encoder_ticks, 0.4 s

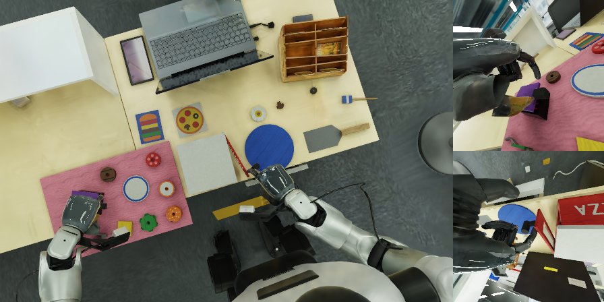R joints -5 -4 41 -92 72 9 25, 287 -37 68, 18 29 -94, 94 22 25, 68, tips 23 95 132, 19 169 137, 2 107 74, -20 110 78, -39 109 74. L joints -35 58 -47 -71 -48 1 -26, 382 454 96, 8 15 -98, -90 44 -1, 44, tips 55 -106 118, 61 -157 129, 28 -105 68, 7 -114 72, -12 -119 68. Camera 348 44 1263, 6 -2 -100, -34 -94 0
1990,2004,2511,997,2869,2149,2332,68,23,95,132,19,169,137,2,107,74,-20,110,78,-39,109,74,1653,2705,1509,1242,1500,2057,1753,44,55,-106,118,61,-157,129,28,-105,68,7,-114,72,-12,-119,68

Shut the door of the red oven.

1982,2056,2540,1045,2897,2136,2355,73,24,96,132,19,168,137,2,107,74,-20,110,78,-39,109,74,1653,2705,1509,1242,1500,2057,1753,42,55,-106,118,61,-158,129,28,-105,68,7,-114,72,-12,-119,68
